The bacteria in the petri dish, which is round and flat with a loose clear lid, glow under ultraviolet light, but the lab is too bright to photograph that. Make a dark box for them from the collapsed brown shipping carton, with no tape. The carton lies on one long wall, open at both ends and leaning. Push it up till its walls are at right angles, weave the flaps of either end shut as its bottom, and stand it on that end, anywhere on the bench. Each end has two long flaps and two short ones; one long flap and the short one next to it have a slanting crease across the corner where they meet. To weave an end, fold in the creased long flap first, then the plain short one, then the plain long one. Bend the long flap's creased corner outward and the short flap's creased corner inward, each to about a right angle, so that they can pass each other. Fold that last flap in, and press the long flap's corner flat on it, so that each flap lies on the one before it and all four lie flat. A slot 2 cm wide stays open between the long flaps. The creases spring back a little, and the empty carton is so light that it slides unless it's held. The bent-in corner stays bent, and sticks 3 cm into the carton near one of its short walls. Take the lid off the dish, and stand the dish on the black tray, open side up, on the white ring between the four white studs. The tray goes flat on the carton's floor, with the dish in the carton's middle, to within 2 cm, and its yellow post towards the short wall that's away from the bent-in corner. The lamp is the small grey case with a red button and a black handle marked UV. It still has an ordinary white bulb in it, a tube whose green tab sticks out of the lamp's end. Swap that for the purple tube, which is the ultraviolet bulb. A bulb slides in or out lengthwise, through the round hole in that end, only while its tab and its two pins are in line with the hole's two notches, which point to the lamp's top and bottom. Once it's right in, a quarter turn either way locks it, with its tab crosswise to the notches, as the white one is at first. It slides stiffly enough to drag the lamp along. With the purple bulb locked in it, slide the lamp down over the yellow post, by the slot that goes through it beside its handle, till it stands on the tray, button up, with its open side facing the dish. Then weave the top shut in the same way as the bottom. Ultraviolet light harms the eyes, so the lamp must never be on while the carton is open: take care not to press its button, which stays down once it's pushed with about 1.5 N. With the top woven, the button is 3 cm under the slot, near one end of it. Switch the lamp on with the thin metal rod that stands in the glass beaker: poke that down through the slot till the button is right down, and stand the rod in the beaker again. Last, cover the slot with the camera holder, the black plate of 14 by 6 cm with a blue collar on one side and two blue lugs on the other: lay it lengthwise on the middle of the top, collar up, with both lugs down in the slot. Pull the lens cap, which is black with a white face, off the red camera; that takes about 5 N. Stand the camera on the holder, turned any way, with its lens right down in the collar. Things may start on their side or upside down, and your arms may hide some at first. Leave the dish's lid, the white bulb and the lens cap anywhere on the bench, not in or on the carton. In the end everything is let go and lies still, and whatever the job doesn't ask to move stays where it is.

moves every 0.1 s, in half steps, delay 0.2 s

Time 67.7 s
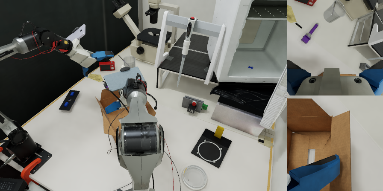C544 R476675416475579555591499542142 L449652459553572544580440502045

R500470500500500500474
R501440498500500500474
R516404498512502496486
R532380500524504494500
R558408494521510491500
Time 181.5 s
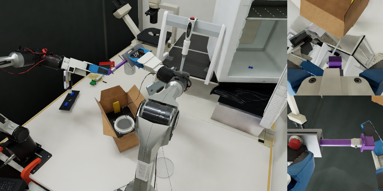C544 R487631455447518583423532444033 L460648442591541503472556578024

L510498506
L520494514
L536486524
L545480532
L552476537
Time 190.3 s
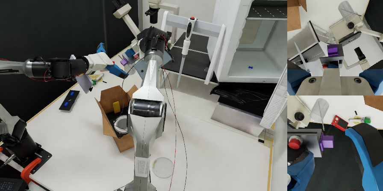C544 R484629458473564572423530444033 L470634444546550574440457567047

hold
hold
hold
R491512473494504504490 L493510474496504499460
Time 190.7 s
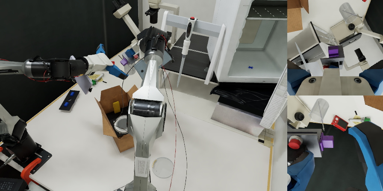C544 R484629458473564572423530444033 L470635444546550573439458567047

R482522446486508508490 L483520449494508498460
R477530427480510512490 L477526433491510496468
R470530418478512513490 L476528429489510496488
R468530417478512513490 L474528428486510497500
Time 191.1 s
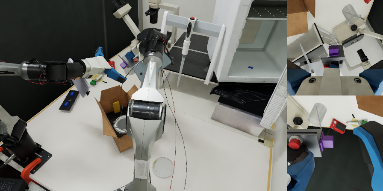C544 R484632454474567570420526446033 L468637439549551571441459570006

R468532417479512511490 L476528429486510497500
R466542422477512510490 L474528428488512498500
R464552426475510510490 L475530426489512496500
R465556431475510510490 L475528426489512496500
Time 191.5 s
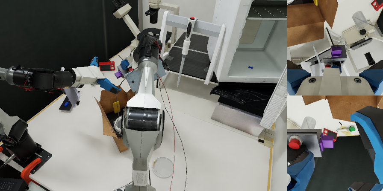C544 R479637442475573563415514450033 L464641426554555564445466576000

R459562439474508507490 L474528428486512497500
R455566444474506505490 L474528428486514497500
R451566449474502505490 L474528428488514498500
R464566465478500500490 L475530426488516498500
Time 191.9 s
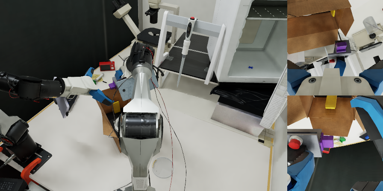C544 R473646432475580555411503455033 L459646414560558555451472582000

R479562483482500497490 L473530425487516499500
R487564495485498494490 L474528428487516499500
R491570501484498492490 L474528428487518499500
R492570503486498492490 L474528428489518500500
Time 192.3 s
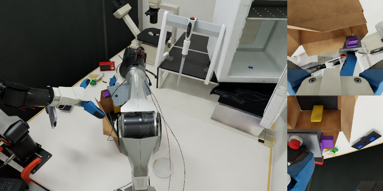C544 R468654428475585547410498456033 L455650401566560545459479589000

R492564503486498492490 L475528432489518500500
R493544502490498494490 L483520455493512502500
R495526496493498497490 L487516463495508502500
R498510495 L488514465495508502500
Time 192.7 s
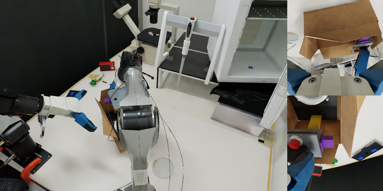C544 R467664430478588541410498456033 L451654389570563534468485594000

R498506495 L487512467495508502500
R498506493 L489512472497508503500
R497508490 L492510477499506502500
R497508490 L492508482499504502500
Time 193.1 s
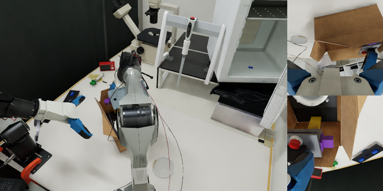C544 R467665430478589540410498456033 L448656383571565528473488596000

R499508491 L493508484497504501500
R498508493 L494508487
R498506493 L495508485499504502500
R498504495 L495506485
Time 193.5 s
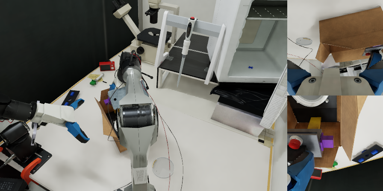C544 R467666430478589540410498456033 L447658380571565525476489596000

L497504492
hold
hold
hold
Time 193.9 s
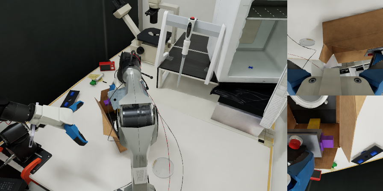C544 R467666430478589539411498455033 L446658377571566524477490597000

R496504499
R493506497
R494504500
R497500503
R502506507
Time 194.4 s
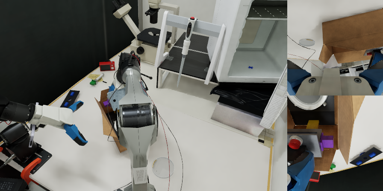C544 R466667429478590538411497455033 L446658378571566524477490597000

R502516507
R501524509
R501524509
R502542507
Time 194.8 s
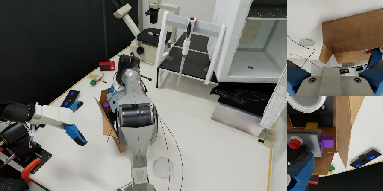C544 R466669428478590538411497455033 L446658378571566524477489597000

R500556504
R499546504
R501544503
R500538504
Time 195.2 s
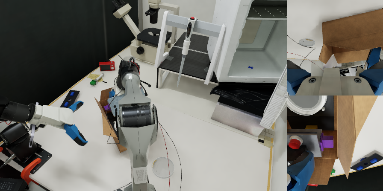C544 R466675429479590539411499454033 L446658378571566524477489597000

R500534504
R500532504
R500522504
R500518504
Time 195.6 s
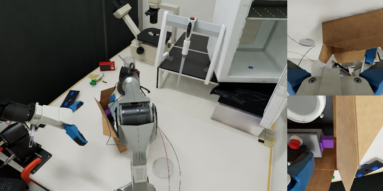C544 R466681429479590538411499454033 L446658378571566524477489597000

R500518504
R500518504
R500520504
R500518504
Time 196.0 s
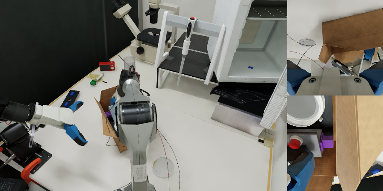C544 R466685429479590538411499454033 L446658378571566524477489597000

R500510504
R500506504
R500502504
R500502504
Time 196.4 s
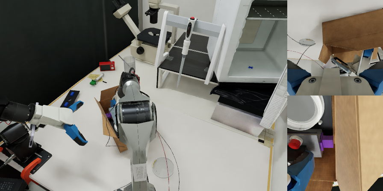C544 R465687429479590538411499454033 L446658378571566524477489597000

R500502504
R500502504
R500502504
R500502504
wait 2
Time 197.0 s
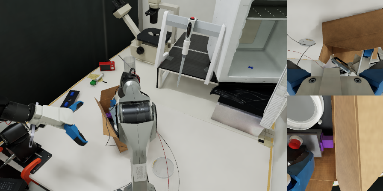C544 R466687429478590539411498454033 L446658378571566524477489597000

R501502503500500500521
R501502503500500500521
R500502500500500500514
R500502496
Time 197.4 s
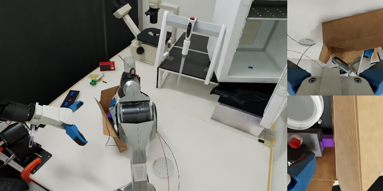C544 R465687429478589539411498455045 L446658378571566524477489597000

R500504494
R500504494
R500502494
R500502494
R502502494
R501476496
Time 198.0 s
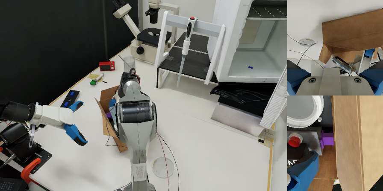C544 R465687430478589540411498455053 L446658378571566524477489597000

R501450496
R501420498
R503398497
R504388495505514508500
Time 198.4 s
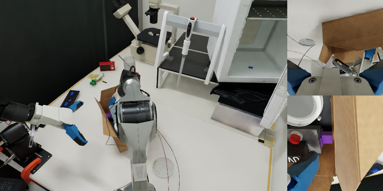C544 R465683429477590538411497454053 L446658378571566524477489597000

R505386491509526516500
R515400478507536522500
R524408466505540526500
R533424453501542526500
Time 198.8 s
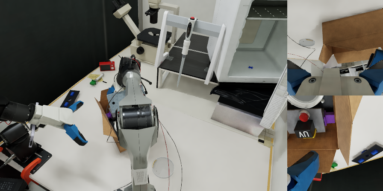C544 R466667429477588542408495460053 L446658378571566524477489597000

R539442442498544527500
R542458435496544526500
R542466430494542526500
R539474427494542528487
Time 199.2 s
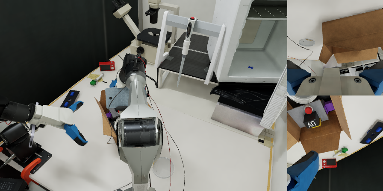C544 R472654423477584549403484482053 L446658378571566524477489597000

R536480424494542528487
R533490420492542527493
R529496419492542527500
R527504418492542527500
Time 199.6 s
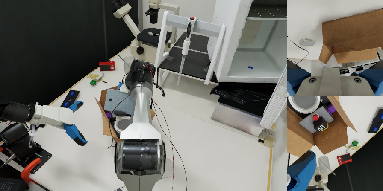C544 R480649412478582552404472505041 L446658378571566524477489597000

R525508419492542527500
R523514423492542527500
R522516425493542525500
R525518430494542526500
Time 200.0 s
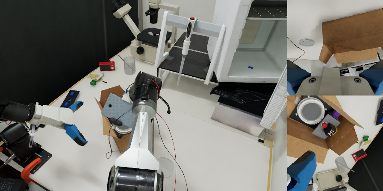C544 R486650399480582554413460528041 L446658378571566524477489597000

R525520435495542524500
R528526444493542523500
R527528452491540522500
R519522469494528517500
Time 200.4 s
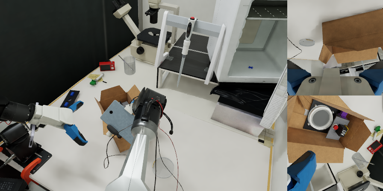C544 R491653388484582555427452549041 L446658378571566524477489597000

R514522480492526516500
R514524486492524516500
R516524487492524516500
R510520491493518512500
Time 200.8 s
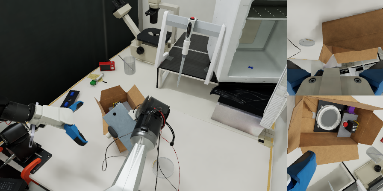C544 R496656383486583554440449562041 L446658378571566524477489597000

R507518494493514512500
R507518494491514512500
R507520494491514512500
R507522494491514512500
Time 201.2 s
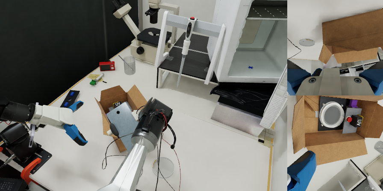C544 R499658381487583554449448569041 L446658378571566524477489597000

R508522495491514512500
R506522496491512512500
R500518496492508510500
R495514496495506507500
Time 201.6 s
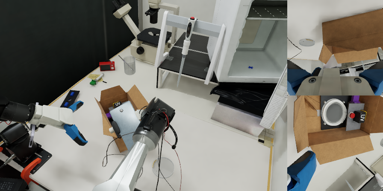C544 R501660381488585552456449574041 L446658378571566524477489597000

R495510496496504505500
R495508496
R497510497
R496508499
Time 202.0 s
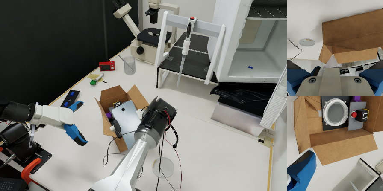C544 R501661381487585550460449576041 L446658378571566524477489597000

R496508499
R498506499
R498504499
hold
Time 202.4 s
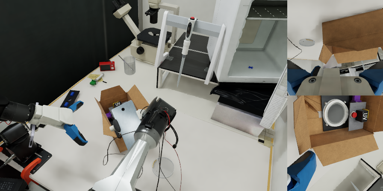C544 R501662380487586550461449577041 L446658378571566524477489597000

hold
hold
hold
R499520513506498502500
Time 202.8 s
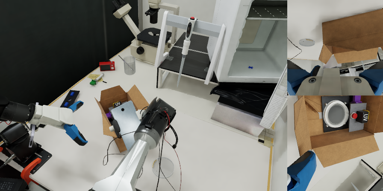C544 R501662380486586549461449577041 L446658378571566524477489597000

R496540526507498503500
R490554537511496504500
R490556543514496503500
R493532534512498502500
R498510521508498501500
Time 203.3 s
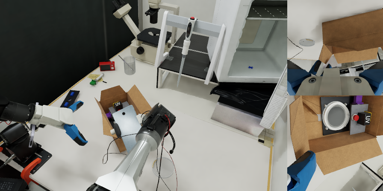C544 R500670383484585551462447576041 L446658378571566524477489597000

R499494513 L528510500499500504500
R499494508 L557520503498496506500
R500494506 L580526499497496507500
R500494504 L569518488496500505500
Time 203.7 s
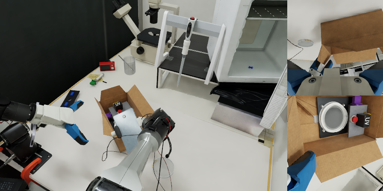C544 R499674386482583553462445574041 L448659379570567526475489596000

R500496504503500499473 L571518489495500507500
R501496503503500499473 L576524493495498509500
R501498503502500501486 L571522493495498509500
R500498500500500500484 L543524493496500505500
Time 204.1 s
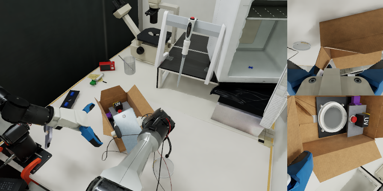C544 R499673386482583554461444573022 L458665380565571528473487595000

R498500499500500500486 L517524496
L499532497495502502500
L489542500493500506500
L490542503493500508500
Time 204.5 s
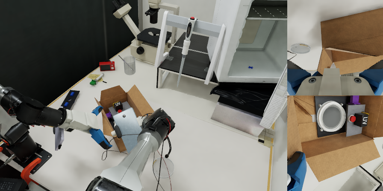C544 R499673387482582554461444573002 L464669380561574528473487595000

L488542504492500510500
L490534503493500508500
L494524500496500505500
L475494497
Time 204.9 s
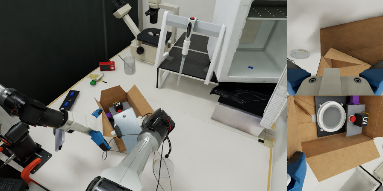C544 R499673387482582554461444573002 L462674381559576526473488596000

L457468494
L440448494498498499500
L450454496
L461464513497498497500
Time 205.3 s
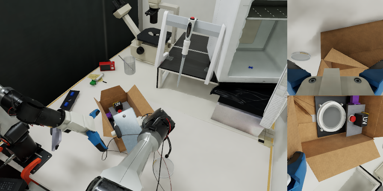C544 R499673387482582554461444573002 L458673381558578525473489596000

L464474527498498495500
L470488544498496493500
L473504560500494494500
L480516569501492492500
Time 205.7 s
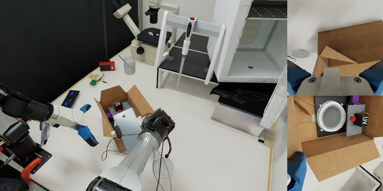C544 R499673387482582554461444573002 L451667383559577525472490595000

L489518568500494489500
L501514565501496487500
L506512562501498485500
L512508558503496482500
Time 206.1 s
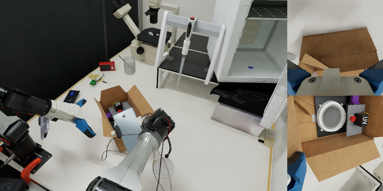C544 R499673387482582554461444573002 L445672395558576530465490593000

L514504553502492479500
L526492538500496483500
L536482524499498487500
L553468518499502491500
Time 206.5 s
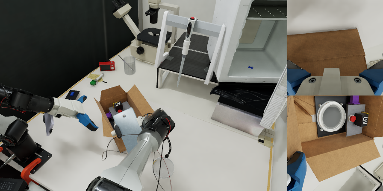C544 R499673387482582554461444573002 L445675406561572534460491591000

L565460521500502494500
L573466522
L571476521497502497500
L572490519
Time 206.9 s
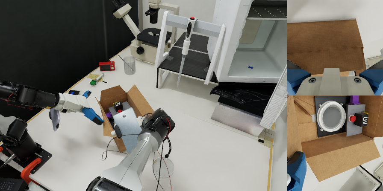C544 R499673387482582554461444573002 L451672411562570535458493590000

L568498518498502495500
L554498510498502493500
L547498507498502493500
L543498506498500493500
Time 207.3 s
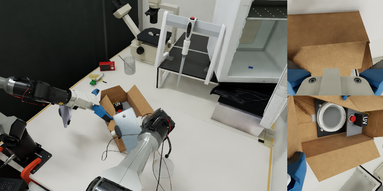C544 R499673387482582554461444573002 L459674415560572535457492590000

L540500507498500495500
L535504505
L529506503
L523510500
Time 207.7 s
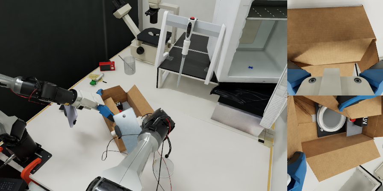C544 R499673387482582554461444573002 L463676416560572535457493590000

L521510502
L519514501
L515514499
L511512498
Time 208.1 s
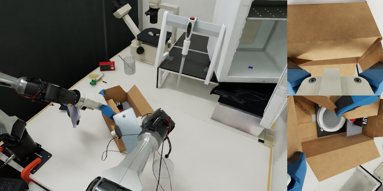C544 R499673387482582554461444573002 L466677417561571535457493590000

L507510498
L505508498
L505508498
L505508498
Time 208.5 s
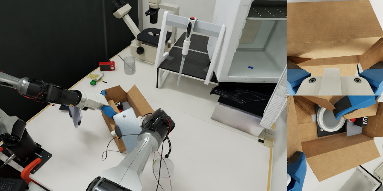C544 R499673387482582554461444573002 L467677417562570535457493590000

L503508497
L503504497
hold
hold
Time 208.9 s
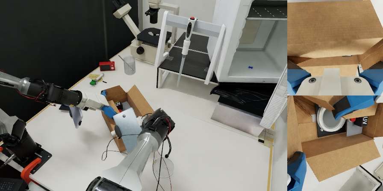C544 R499673387482582554461444573002 L468678417562571534457494590000

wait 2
L494470510
L488438521
L483412528
L479392533
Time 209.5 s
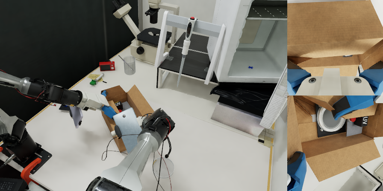C544 R499673387482582554461444573002 L468678417561571534458494590000

L478396545
L477404555
L479424560
L481438561500502500500
